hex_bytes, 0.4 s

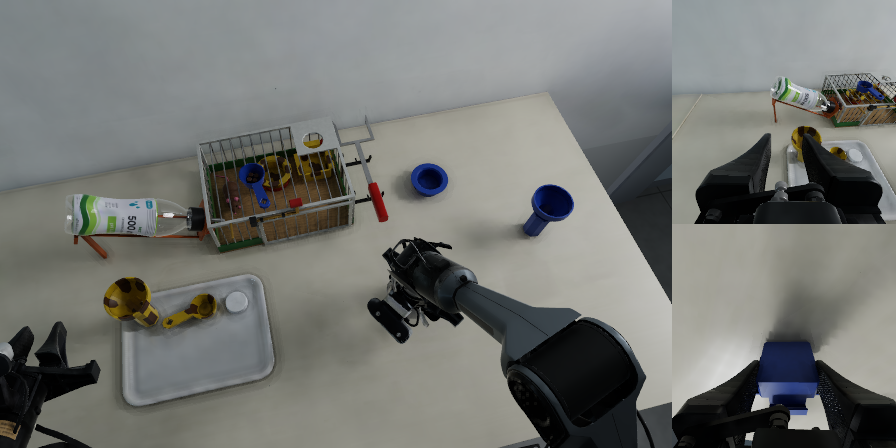R 154 812 293, 20 96 17, -66 0 75, 60. L -373 605 162, -16 44 88, 99 4 16, 35. Camera 864, 0 88 47, 100 0 0

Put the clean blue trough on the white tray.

89C8DD6D975B8A5ADD8C97A0A487C569B9F1A5F691
